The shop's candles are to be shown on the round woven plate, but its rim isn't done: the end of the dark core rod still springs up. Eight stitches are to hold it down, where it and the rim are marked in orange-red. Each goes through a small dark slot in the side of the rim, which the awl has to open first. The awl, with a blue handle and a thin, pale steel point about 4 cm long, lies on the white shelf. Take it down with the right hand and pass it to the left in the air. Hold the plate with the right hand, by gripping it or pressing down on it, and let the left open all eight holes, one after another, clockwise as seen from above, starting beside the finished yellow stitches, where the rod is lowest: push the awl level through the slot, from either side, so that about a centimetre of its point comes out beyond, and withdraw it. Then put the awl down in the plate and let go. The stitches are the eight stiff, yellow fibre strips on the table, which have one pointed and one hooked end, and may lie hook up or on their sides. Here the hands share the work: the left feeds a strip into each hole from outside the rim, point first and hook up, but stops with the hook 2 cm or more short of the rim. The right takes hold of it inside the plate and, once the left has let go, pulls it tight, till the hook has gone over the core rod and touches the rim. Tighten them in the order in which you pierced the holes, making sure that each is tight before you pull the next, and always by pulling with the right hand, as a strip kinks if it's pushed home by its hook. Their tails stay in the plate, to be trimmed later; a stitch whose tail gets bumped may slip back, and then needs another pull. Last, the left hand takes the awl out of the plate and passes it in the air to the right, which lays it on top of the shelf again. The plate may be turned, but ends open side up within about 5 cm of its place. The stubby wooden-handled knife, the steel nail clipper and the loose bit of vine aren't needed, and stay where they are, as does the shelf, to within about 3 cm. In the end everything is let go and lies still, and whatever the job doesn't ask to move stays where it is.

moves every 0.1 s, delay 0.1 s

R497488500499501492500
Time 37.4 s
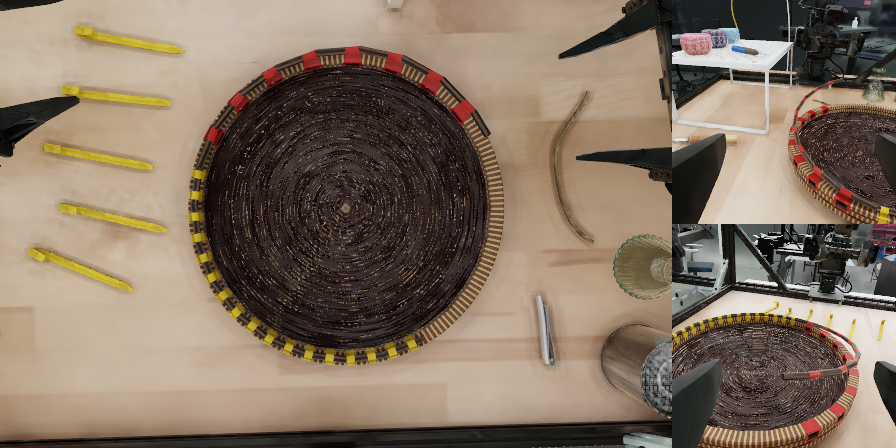C589 R546634272403513481480491598080 L445631282598510517517496402080

R495475499498501485500
R491470507502498478500
R489472515506495474500
R489483526512488473491
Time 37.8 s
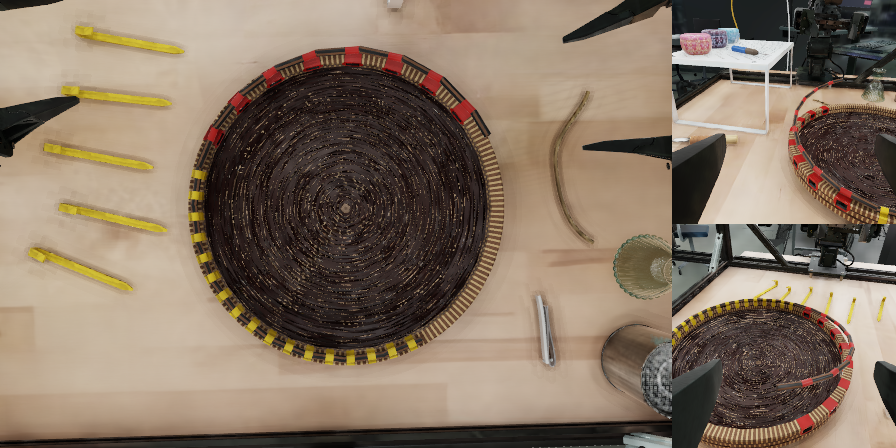C589 R543625274408535481478494597080 L445631282598510517517496402080

R489494533517483474491
R489501540519480474487
R488502541521480474492
R488501542521479473489
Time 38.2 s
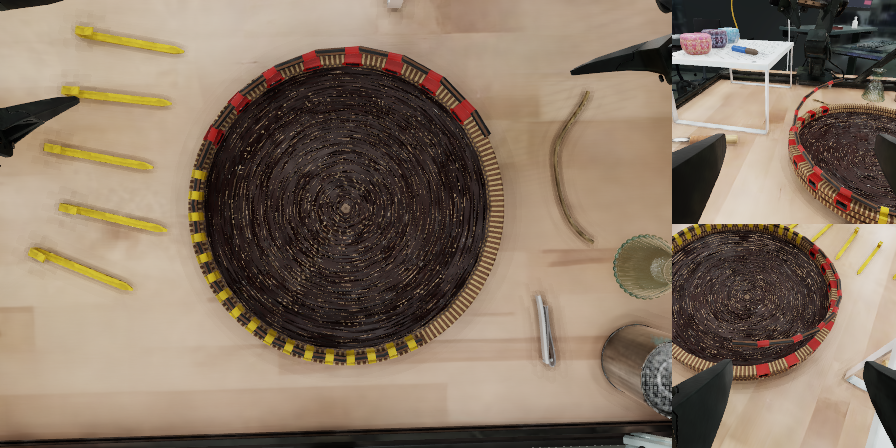C589 R537624289438575476448484584065 L445631282598510517517496402080

R488501543521479472492
R489501542521480473489
R489500539519481475493
R489503539517484478491
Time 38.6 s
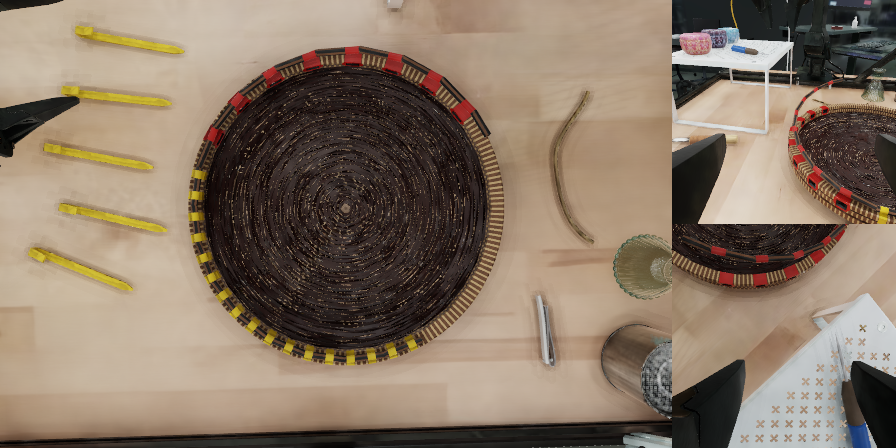C589 R532624305476596489421487560052 L445631282598510517517496402080

R489506538516485480494
R491508528510491488500
R494509519504497495500
R496506508
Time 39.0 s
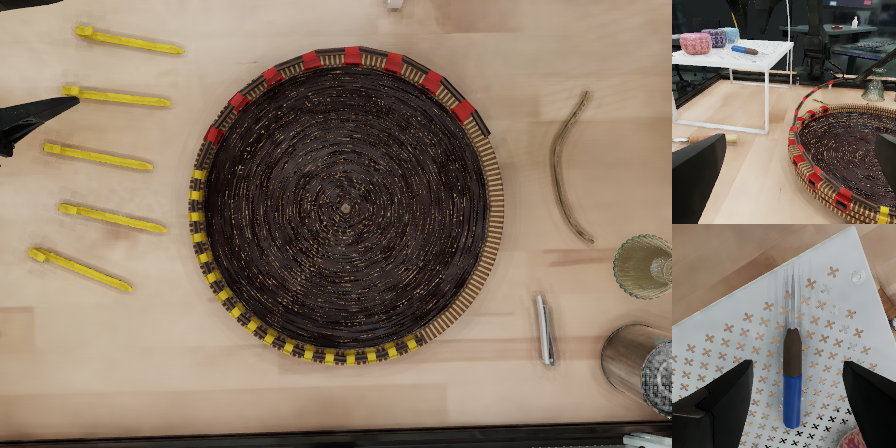C589 R528627317495600501412495548047 L445631282598510517517496402080

R498502503
hold
hold
hold
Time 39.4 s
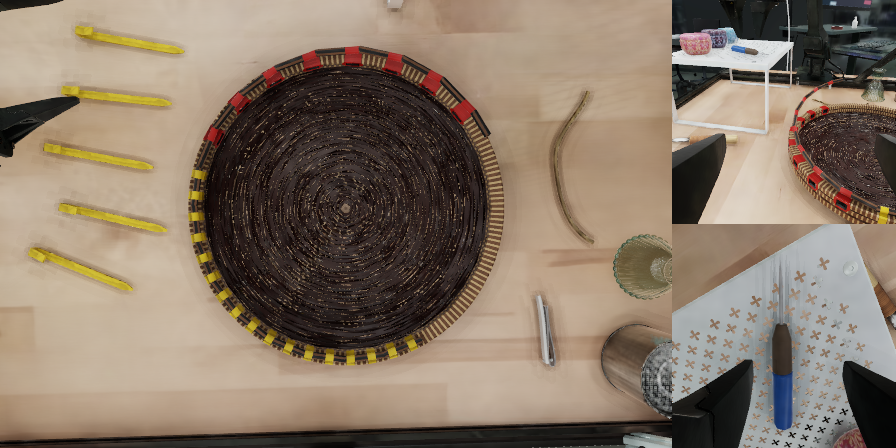C589 R528628318495600501412495548047 L445631282598510517517496402080

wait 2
R503510500499500498495
R506520500498499496495
R505522499498498496487
R503518499499498497490
R502512499500500499486
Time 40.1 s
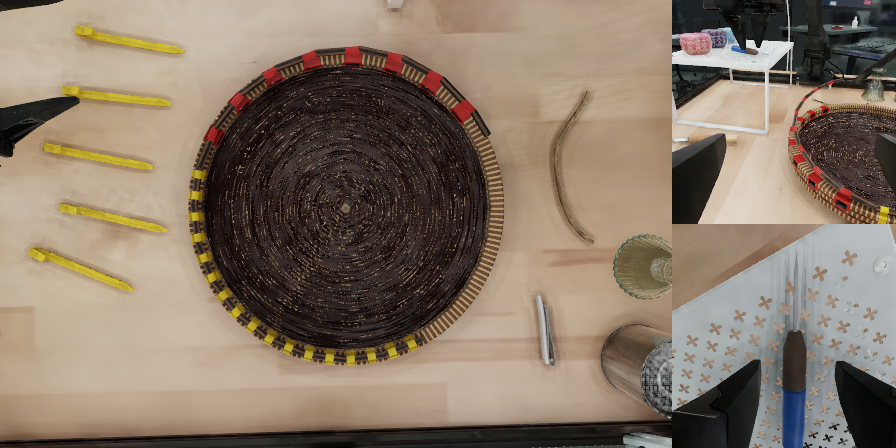C589 R530635317499600499411500546034 L445631282598510517517496402080

R501508500500500500491
R500503500500500500471
R500501499500500500475
R500500500500500500488
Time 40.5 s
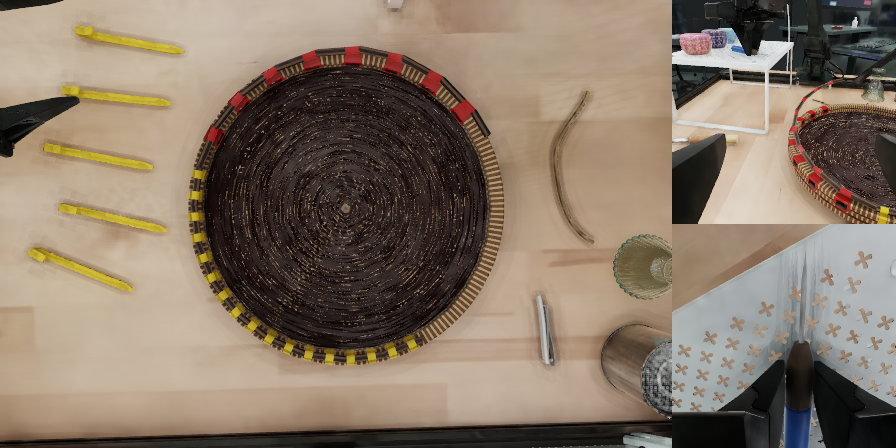C589 R530637317500600499411500546013 L445631282598510517517496402080

R500500500500500500488
R500500500500500500488
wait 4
R500492500 L508498499507503502495
R500485500 L516496499515507504495
R494481492502493504490 L525491498524511506490
R488483483504486506490 L531490497530513508493
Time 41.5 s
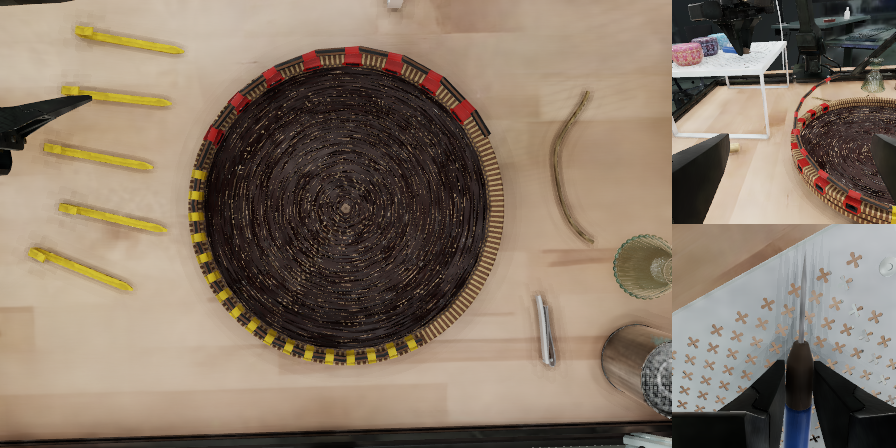C589 R529633316499600500410499544013 L450630282598514511509515402073

R480489471508477510490 L534489496533515509489
R476495465509473513490 L535492497534515510492
R472498460511469515490 L537492496536516511487
R471498458511467516490 L539492497538516512490
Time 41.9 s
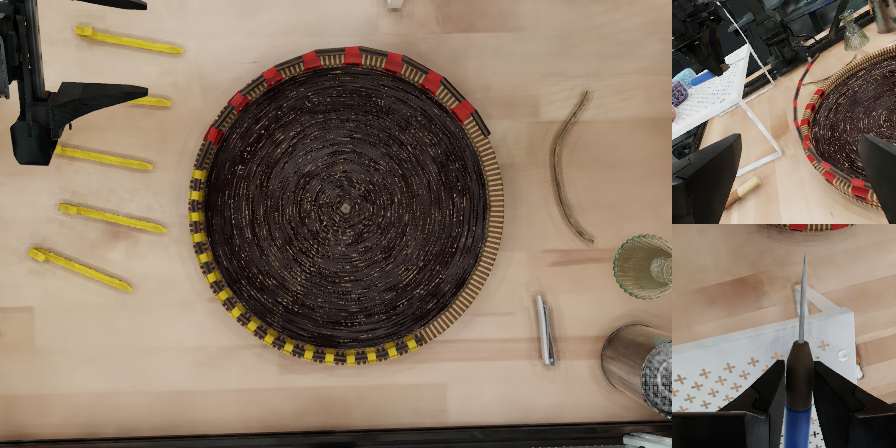C589 R520630303480598507402480508013 L465627280596527499483558420059

R471497456512466516490 L539492497537516512487
R471497457511467516490 L538492497537516512491
R472498458511468515490 L537493497535515512488
R474497460510470514490 L535492498535514511492
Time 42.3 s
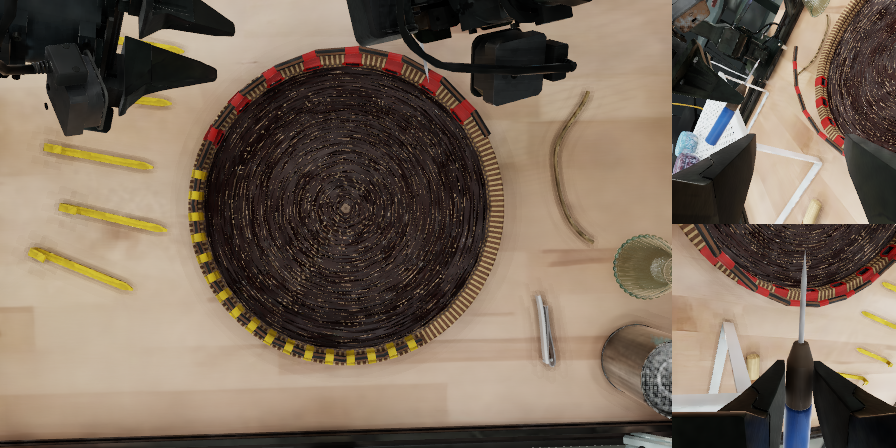C589 R509629285456590506417462460013 L480625279589545496456583465043

R476501466509474512490 L529493499529512509491
R476504472507478510490 L524495499524510507494
R482510485504488506490 L513497500512505504500
R488512494501496502490 L504498500504501501500
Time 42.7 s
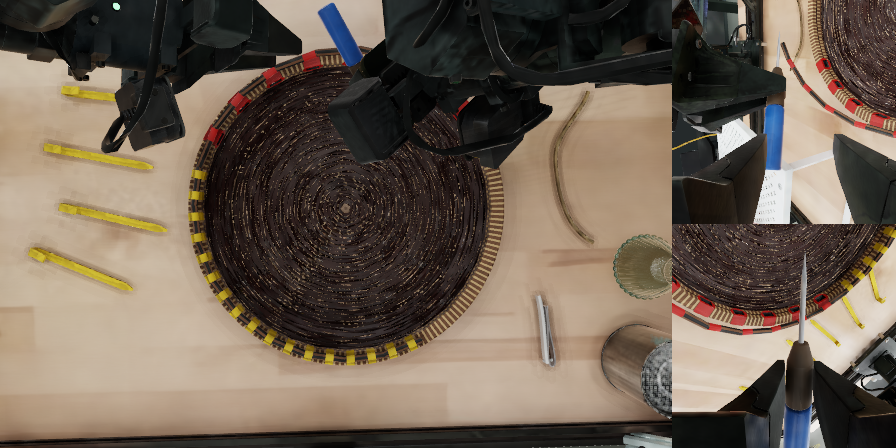C589 R500631273443582498439457434013 L490623278583555500445583501034

R495508499 L500500500
R498502500
hold
hold
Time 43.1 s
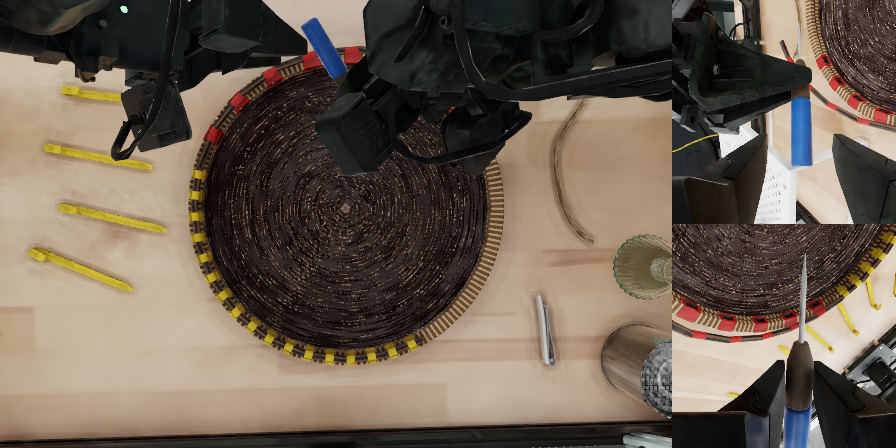C589 R499633273444583498439457434013 L490623278583555500445583499034

hold
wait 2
L508507502500500500495
L516513502499501500495
L519514501499501500494
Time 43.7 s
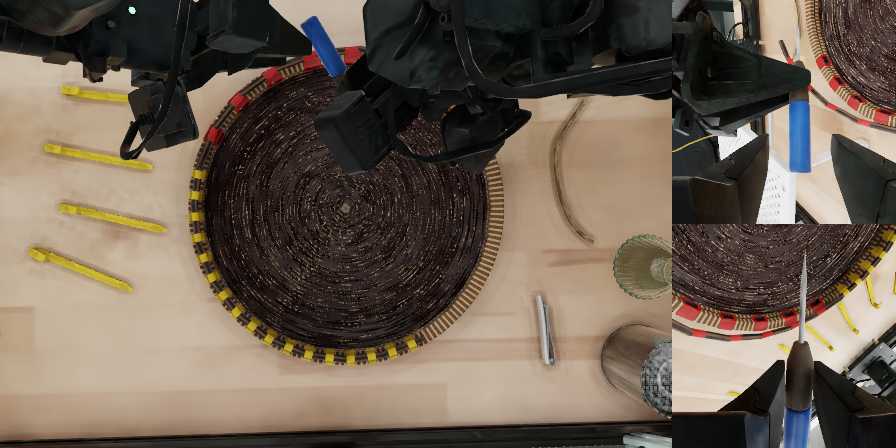C589 R499633273444583498439457434013 L493626279583555499445583499030

L518511500
L512507500500500500493
L507504500500500500495
L503502500500500500475
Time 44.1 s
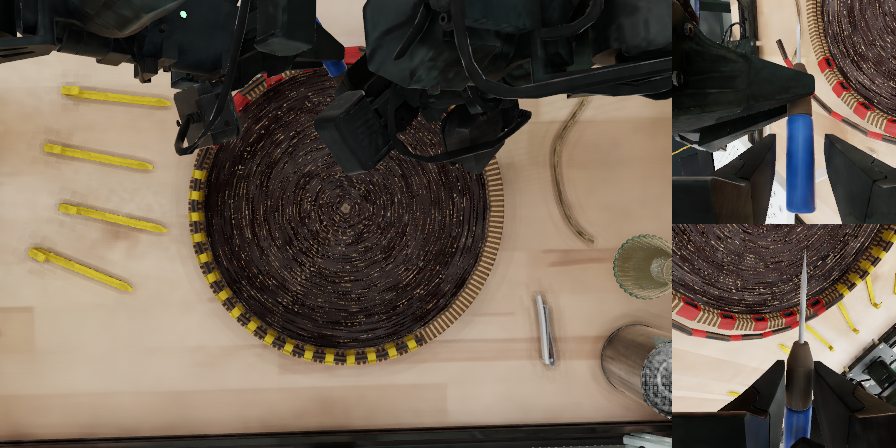C589 R499633273444583498439457434013 L498629279583556499444583499023

L501500499500500500477
L500500499500501500486
L500500500500500500486
L500500501501500500486
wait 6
R500500500500500500516
R501500500500500500516
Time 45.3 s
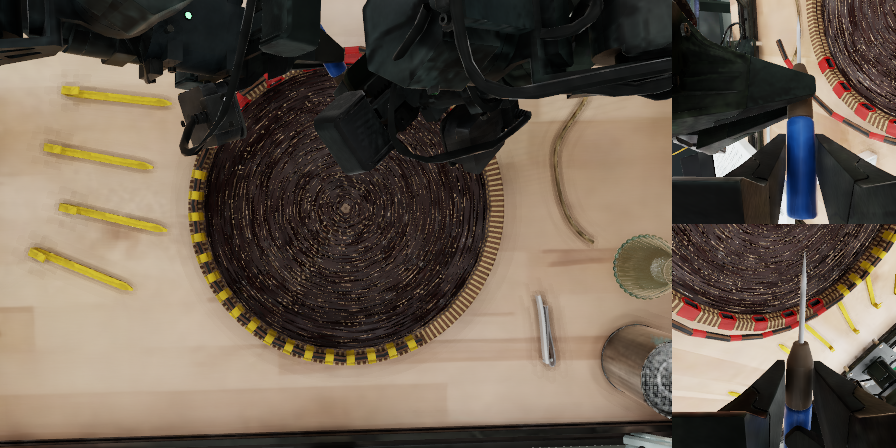C589 R499633273444583498438457434014 L498630279583555499445583499015

R502498499500500500513
R502498500
R507492500
R511485500
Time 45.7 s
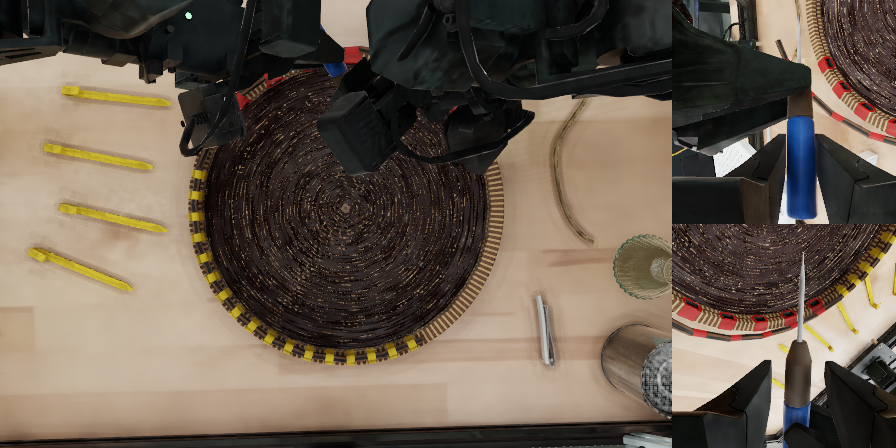C589 R500632273444583498439457434027 L498630279583555499444583499015

R514482500 L487503497496495500490
R514483499 L474506494492491499490
R513496490496508497500 L457510490487486499490
R511508481493515494500 L445512489484482499490
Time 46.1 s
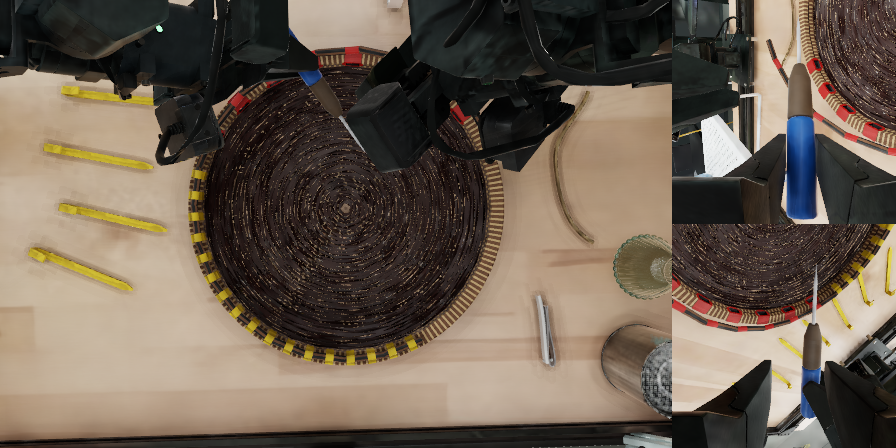C589 R505626273444583498438457435027 L491631277583555502445583489015

R514520470488524490505 L441514486483480499490
R518524463485529488505 L444514484482479499490
R520527458483533487506 L453514477481478499490
R520528456483534486500 L460514471480477499490
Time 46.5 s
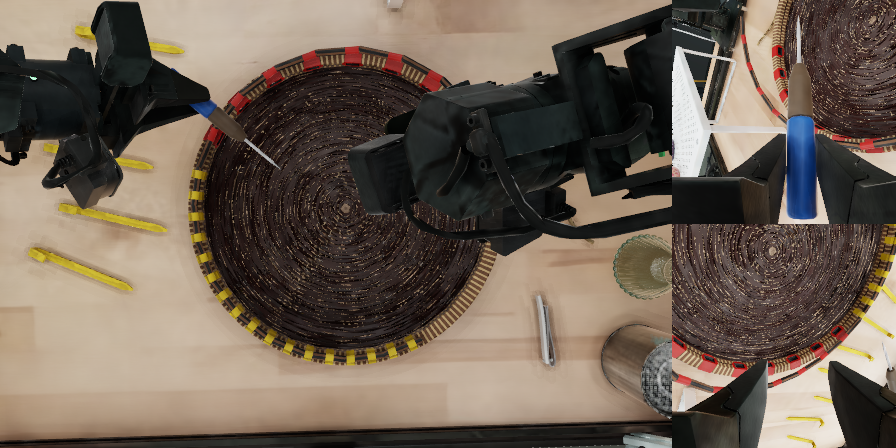C589 R512634258458591502412460474033 L466637269582556514456576452015

R522529454482536485506 L470514463480475498490
R522530453481536485500 L478515458479474498490
R521528455482535486505 L488515449477472498490
R520526457484533487500 L493516442475470498490
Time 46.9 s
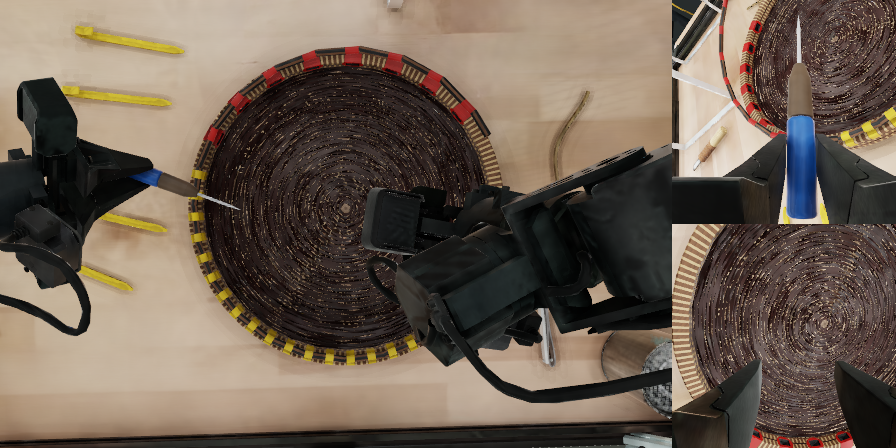C589 R520645243475597497405476522038 L457642255577559526477562425015

R518527461485530487500 L493516440474470498490
R517529463485528488500 L490517443475470498490
R510527478491517493500 L485516450476471499490
R504523492497507497500 L481515455477472499490
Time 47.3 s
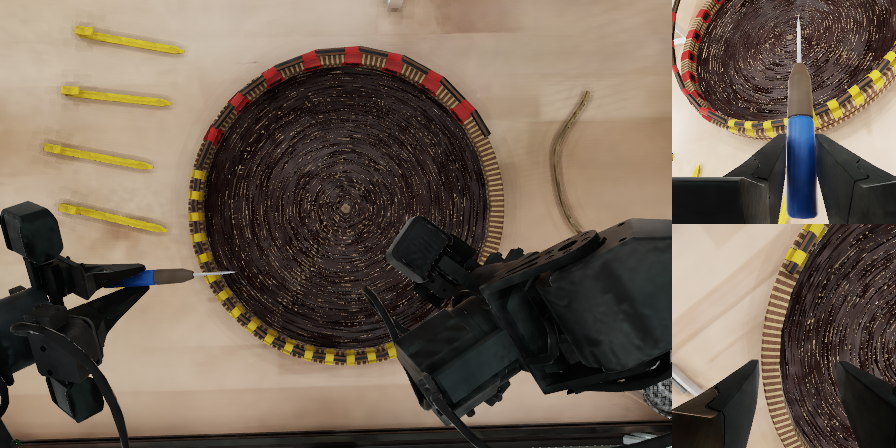C589 R527656228487598486420499560040 L454649232566567535516532407015

R500512499 L478516458477472499490
R500504501 L475517459477471499490
L491517461484473499490
L508517462491476499490
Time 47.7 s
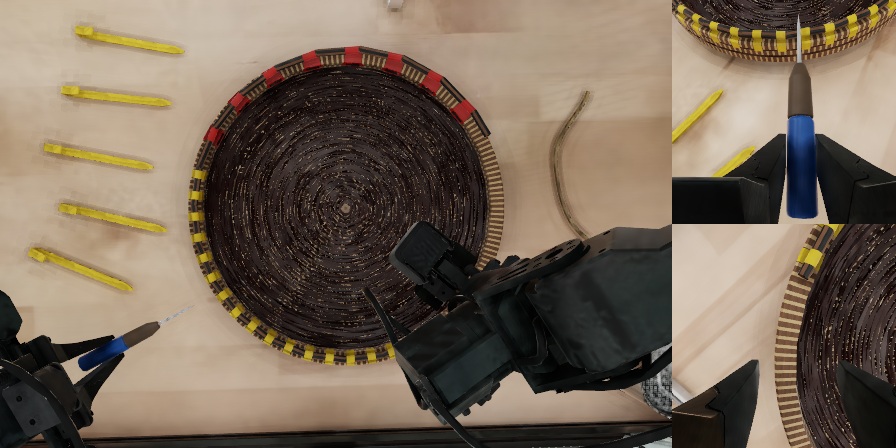C589 R527660227488598485422500563040 L445656215553576537553505415015

L517513470496482500490
L516510478498487500490
L510505489499493500490
L503502497
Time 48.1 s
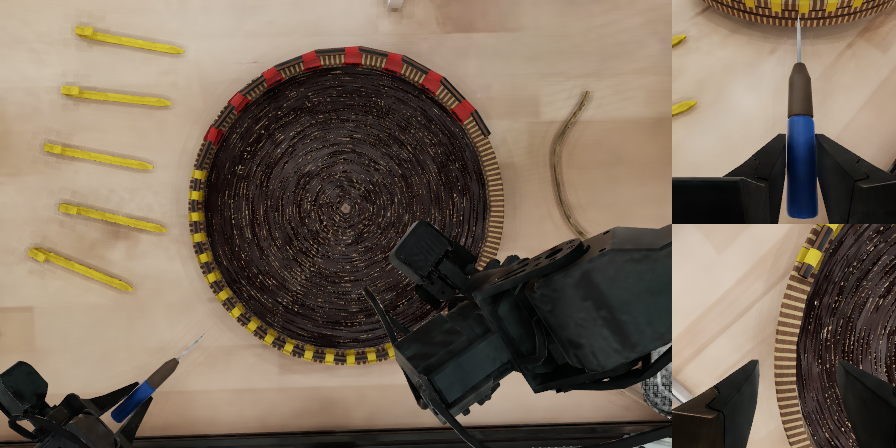C589 R527660227488598485422500563040 L451662205543578545572500430015

hold
hold
R503509497 L501501500
R506517494500501500500 L501502499501501500490
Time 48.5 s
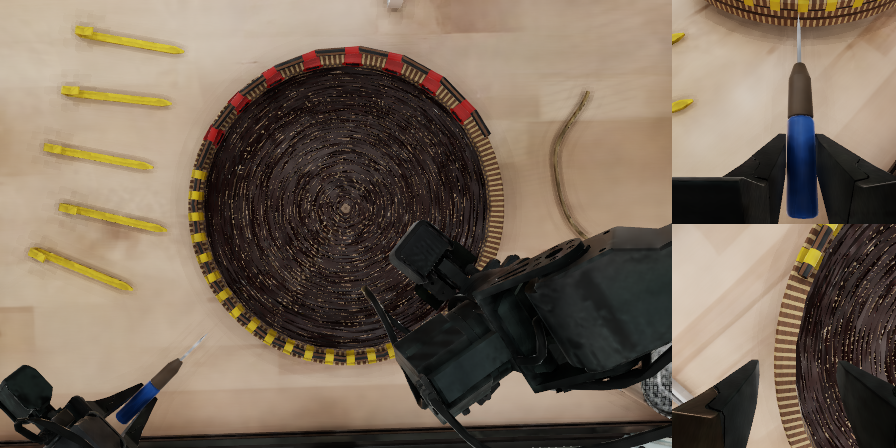C589 R528661227488598485422500563040 L451662205543578545572500431015

R504520496500501500491 L503503500
R501519499500501500491 L505503501501500499490
R499514501500501500488 L504503500
R500510500500500500493 L504502500501500498490
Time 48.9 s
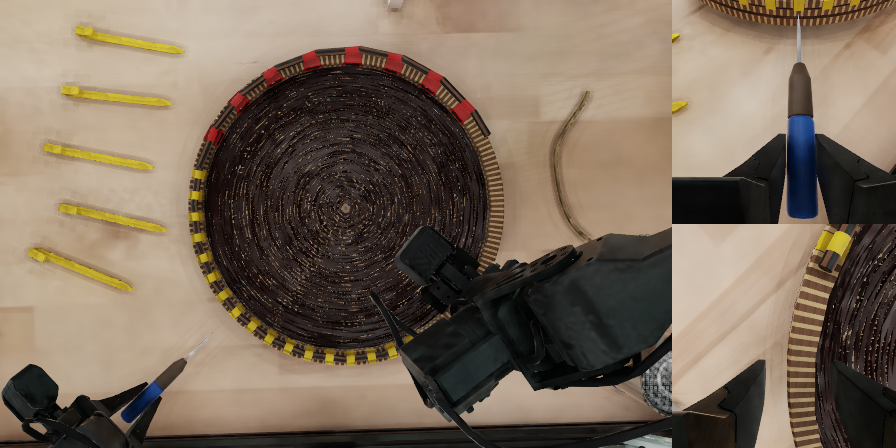C589 R529668226488598485423500564030 L452664205544577546572501430015

R500505501500500500470 L502501500
R500502500500500500473
R500500500500500500486
R499500500500500500487
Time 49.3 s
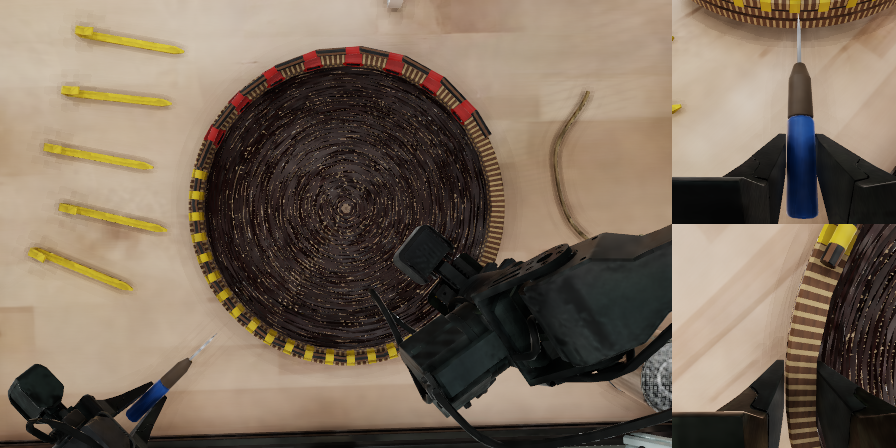C589 R529669226488598485423500564014 L453664204545577546571500430015

R499500500500500500487
R499500500500500500487
R503501504501497500490
R505502507501494500490
R509503511500490500490
R511503514500488499490
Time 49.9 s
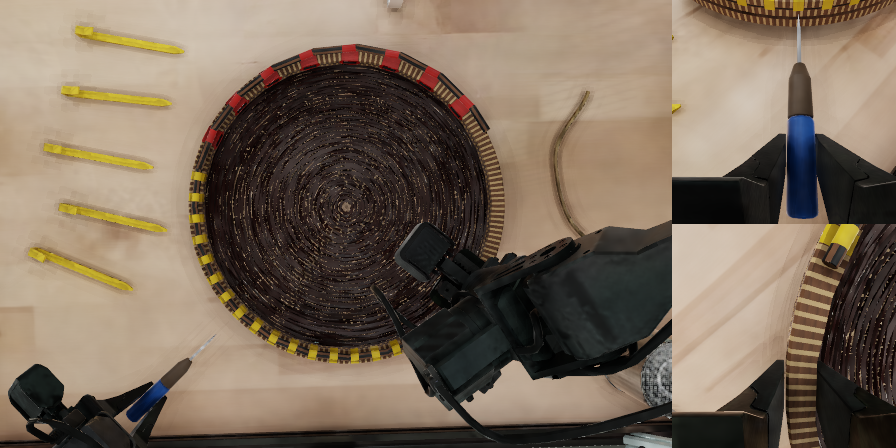C589 R530669228488598485420500559014 L453664204545577546571500430015

R511503515501486499490
R510502516501486500490
R510502517501486500490
R510503518501486500490
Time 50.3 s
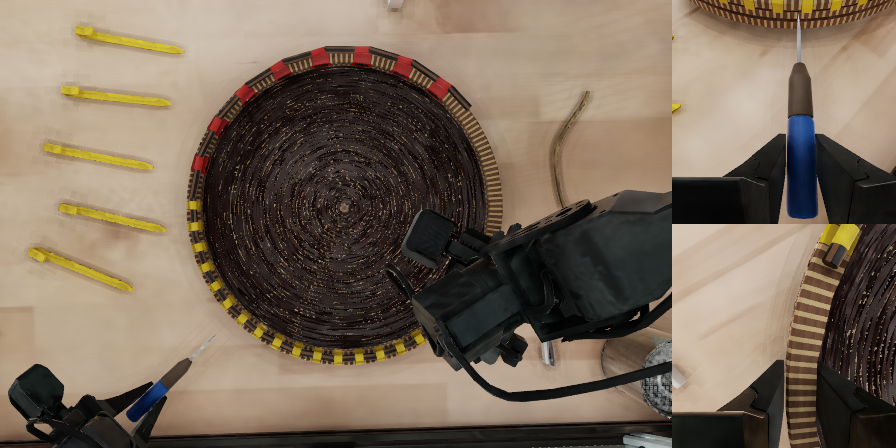C589 R534669234492598482409500541014 L453664204545577546571500430015

R508502519501486499490
R508502519501486499490
R507503519501486499490
R507503518501486500490
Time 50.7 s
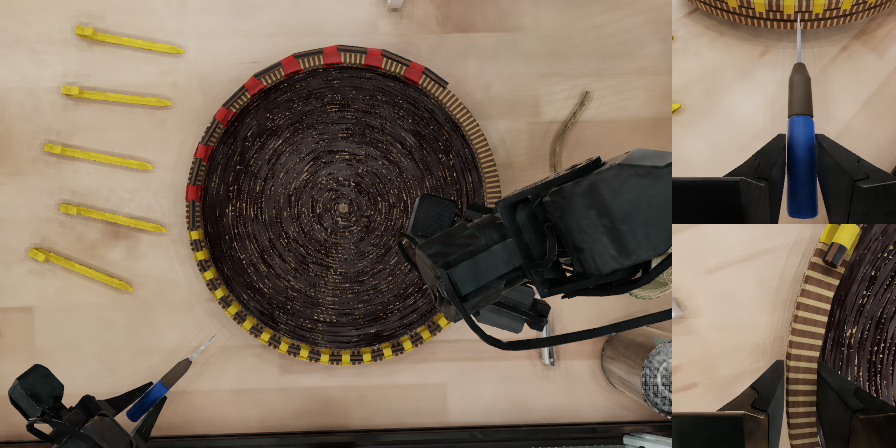C589 R536669241495598481403500522014 L453664204545577546571500430015

R505502519500486500490
R505502520501486499490
R503502520501487499490
R503502520501487499490
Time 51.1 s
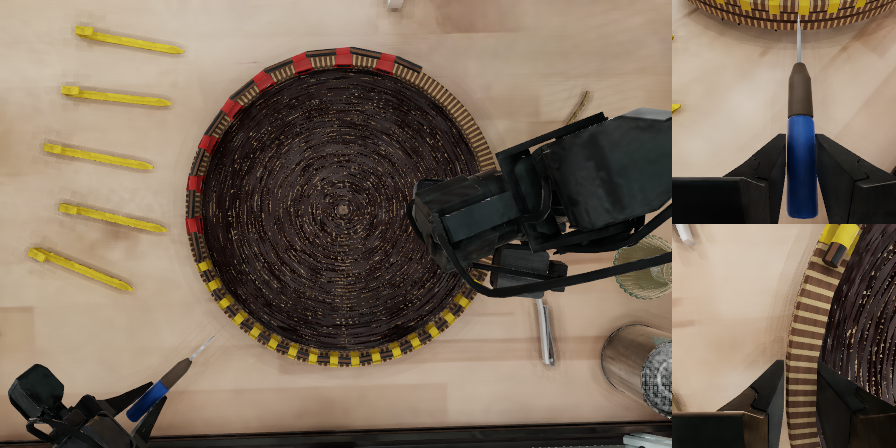C589 R538669247499598480400500505014 L453664204545577546571500430015

R502502520501486500490
R501502519501486500490
R500502520501486499490
R499502520501486499490
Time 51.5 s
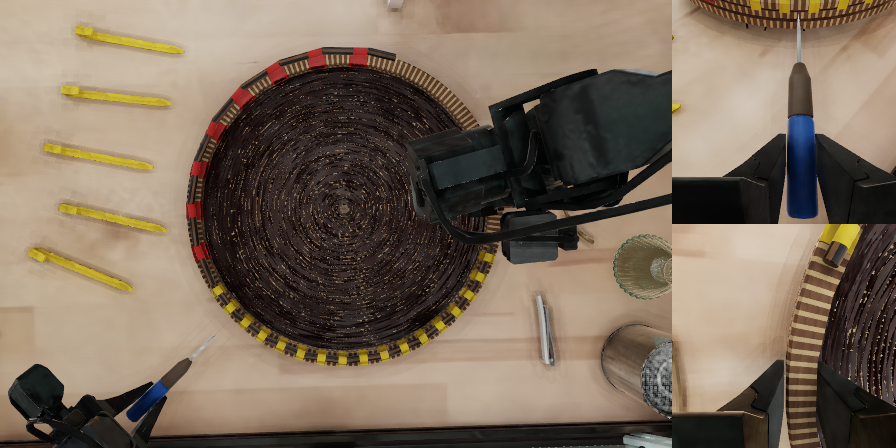C589 R538669255503598481401500484014 L453664204545576546571500430015

R498501519501486500490
R496501519501486500490
R496501519501486499490
R495501519501486499490
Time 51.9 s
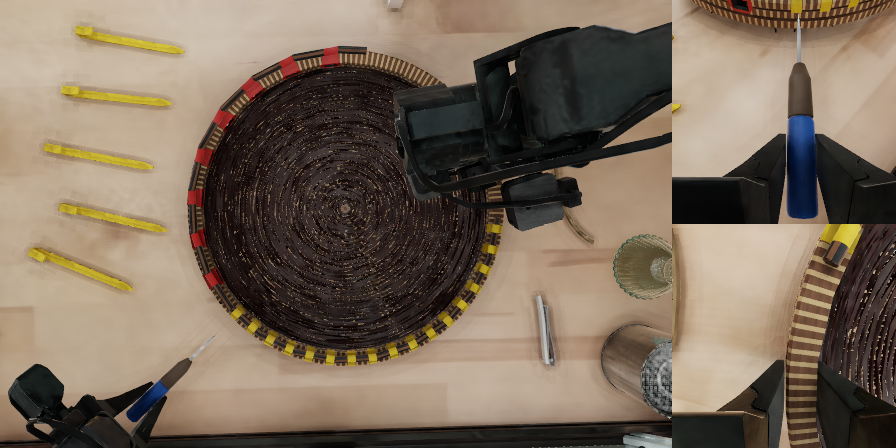C589 R536669263507598482406500465014 L453664204545576546571500430015

R494501518501486500490
R493501517501486500490
R494501514500489499490
R495501512500491500490
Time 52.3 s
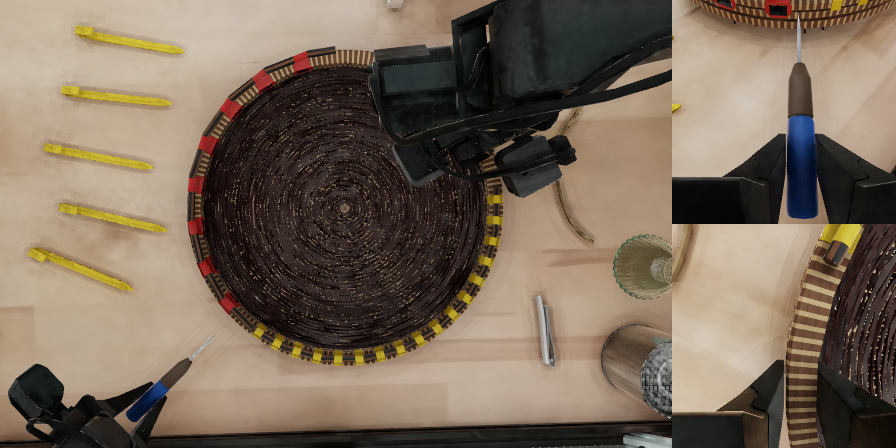C589 R534669268510598484413500450014 L453664204545576546571500430015

R497501506500495500490
hold
hold
hold
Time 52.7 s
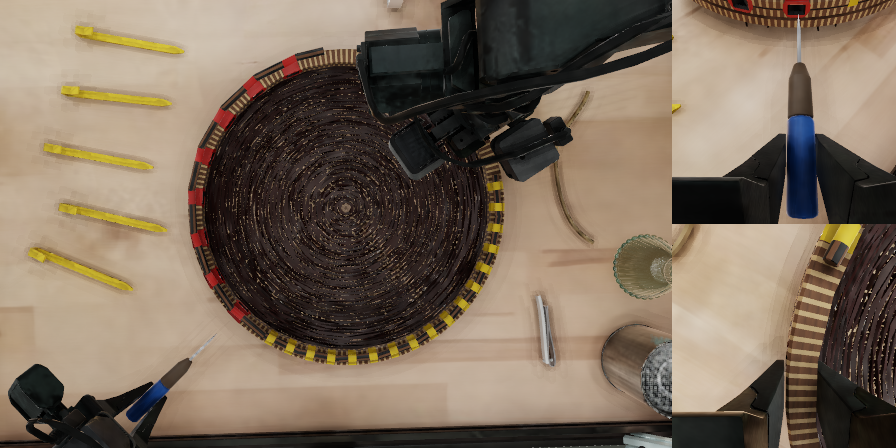C589 R533669271511598484417500445014 L453664204545576546571500430015

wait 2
L502507502
L504513504
L504511505
L504505505
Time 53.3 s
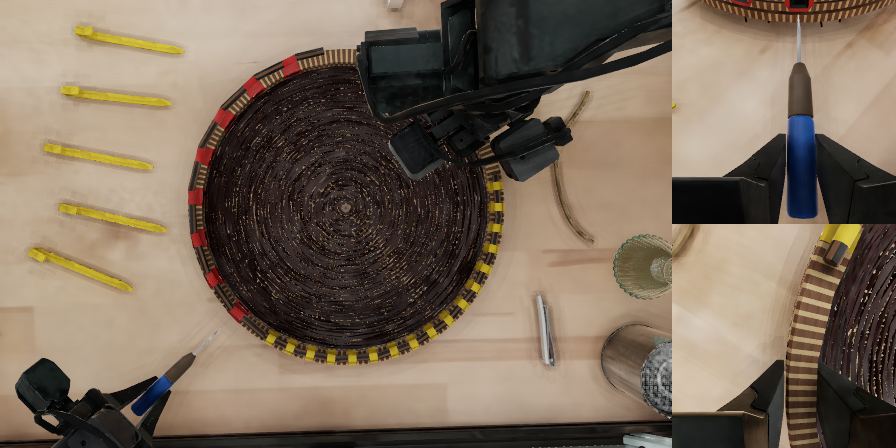C589 R533669271511598484417500445014 L454668206545577546572500430015

L505500505
L507500506
L510500508
L512500511
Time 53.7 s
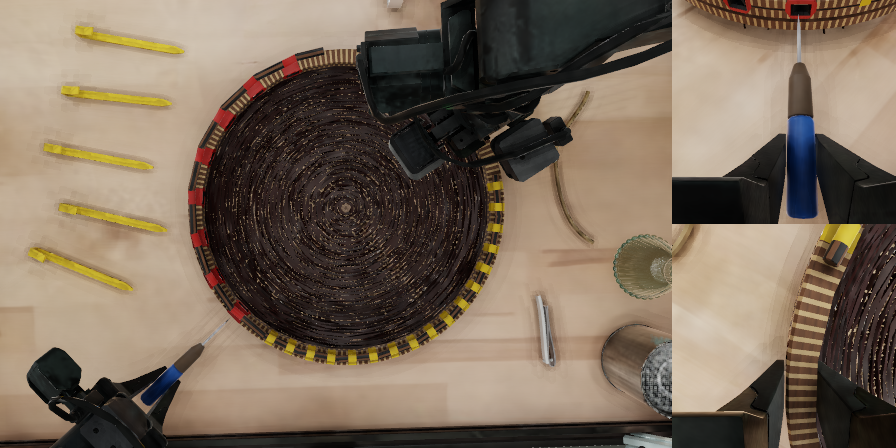C589 R533669271511598484417500445014 L456668208545577546572500430015

L512500512
L511500510
L507500506
L503499503
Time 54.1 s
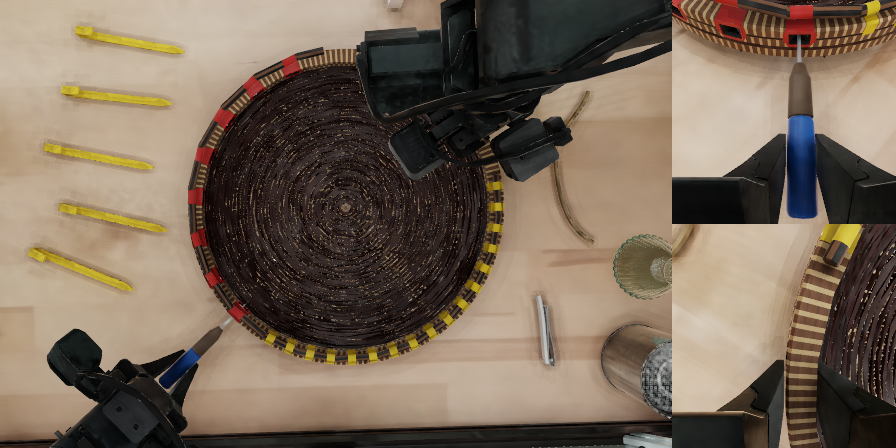C589 R533669271511598484417500445014 L460668212545577546572500430015

hold
hold
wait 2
L493500494
L486500488500501501490
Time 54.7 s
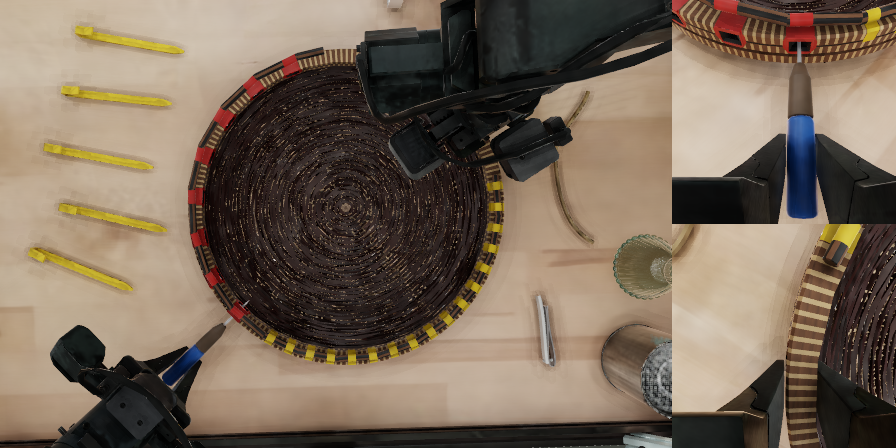C589 R533670271511598484417500445014 L460668212545577546571500430015

L482500484
L481500486499501501490
L475501502500508500490
L470502519500516500490
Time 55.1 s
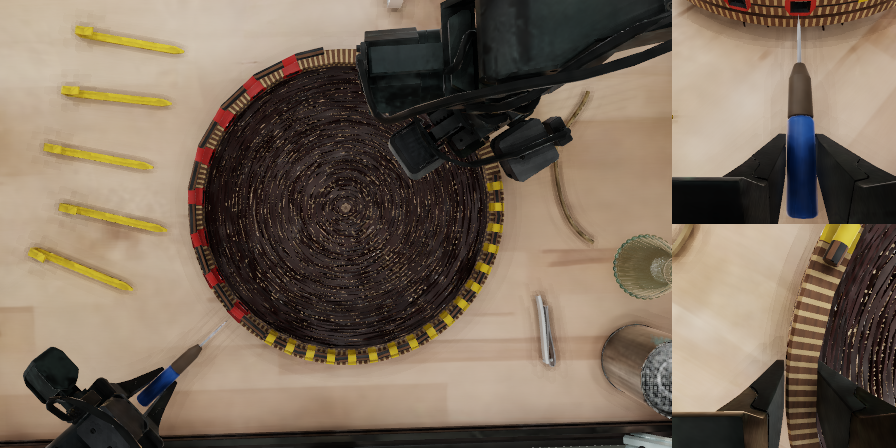C589 R533670271511598484417500445014 L452667208546577544569500427015

L474503531500519500490
L481502535500519499490
L495501526500511499490
L505500514500505499490
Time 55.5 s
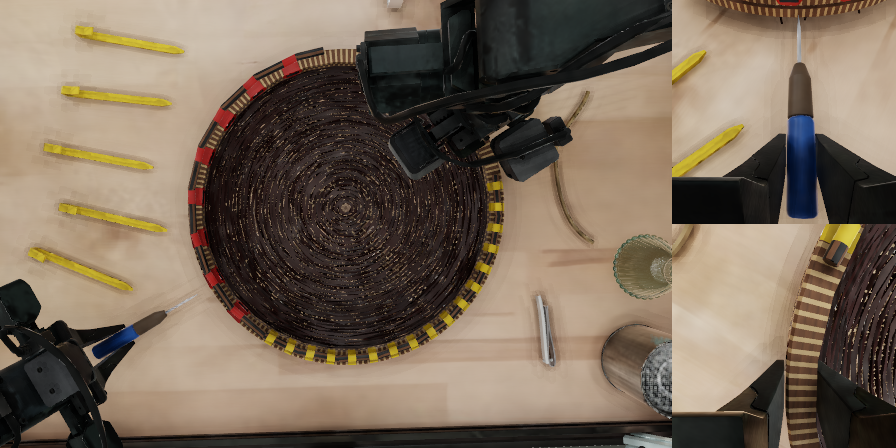C589 R533670271511598484417500445014 L444668219555577532550501414015

L513499509
L516500509
L516499508
L514499506
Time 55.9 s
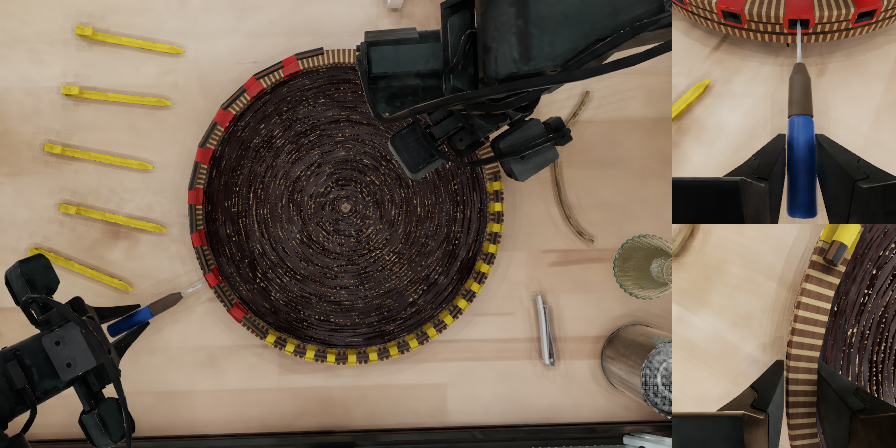C589 R533670271511598484417500445014 L449668223556577531548500413015

L508500503
L504500502
hold
hold
